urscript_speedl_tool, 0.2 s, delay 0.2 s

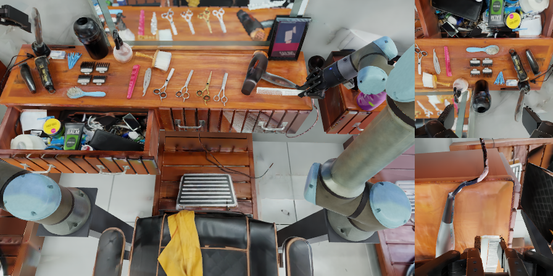R 389 858 622, -55 83 6, -10 0 -100, 25. L -487 502 552, 2 88 48, -100 0 3, 88. Camera 925, 2 90 44, 100 -2 0

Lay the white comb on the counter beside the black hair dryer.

speedl(in_tool([0.031, -0.001, 0.049, 0.00, 0.00, 0.00]), a=5) # right
rq_move(255) # right
speedl(in_tool([0.000, 0.000, 0.000, 0.00, 0.00, 0.00]), a=5) # left
rq_move(0) # left
